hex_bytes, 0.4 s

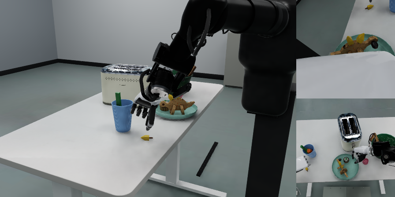R 139 317 1220, 7 62 -78, -93 32 17, 30, tips -45 122 184, -47 172 203, -49 123 148, -68 130 137, -88 137 128. L -2 398 905, 6 100 2, -9 -1 100, 33, tips 36 110 189, 39 179 200, 43 125 148, 65 130 141, 85 134 133. Camera 403, 0 31 95, 100 0 0

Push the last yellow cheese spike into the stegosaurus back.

8008008008008008009DD8008008008008008008008008008008008008008008008127FA85B80B7FA7F894A800800800800800800800800800800800800800800800
